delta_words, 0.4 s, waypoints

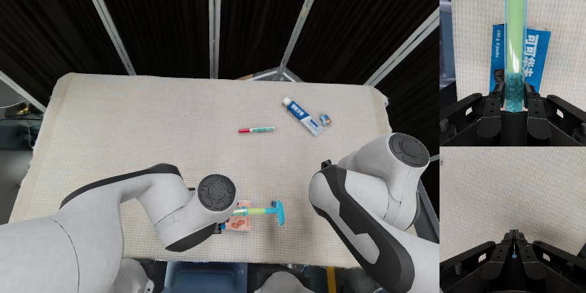R 337 708 150, 0 100 1, 38 1 -93, 1. L 6 757 78, 0 100 0, -4 0 100, 25. Camera 863, 2 93 36, 100 -2 0

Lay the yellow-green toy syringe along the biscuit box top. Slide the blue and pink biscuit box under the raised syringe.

R right 4 up 2 near 1 tipnear 1 close 1 L right 8 down 32 near 1 tipaway 1 cw 4 close 25
